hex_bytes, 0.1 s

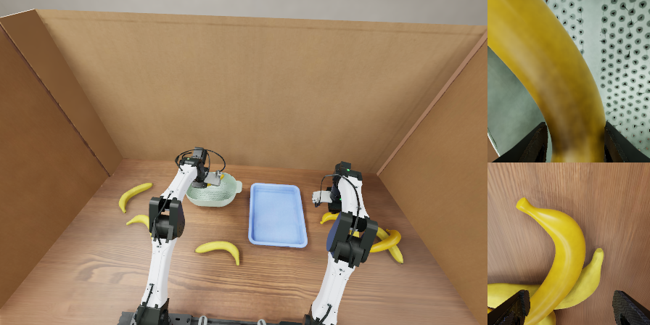R 418 784 477, 19 98 8, 11 -10 99, 58. L -192 816 634, 1 93 37, -8 37 -93, 39. Camera 901, 1 72 69, 100 -2 0

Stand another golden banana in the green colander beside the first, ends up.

7F480481A8008008005E77FF809812800800800FFF
